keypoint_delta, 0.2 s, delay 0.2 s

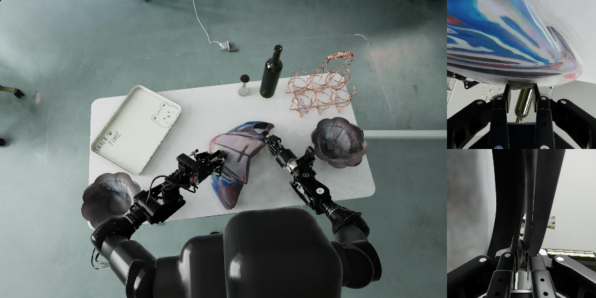R 165 1101 419, -53 20 82, -7 -98 19, 10. L -22 1069 321, 65 42 63, -76 30 58, 33. Camera 1166, -1 95 31, 100 1 0

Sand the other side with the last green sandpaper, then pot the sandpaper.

R501506497500496500501515497 L514494493527493477476514514
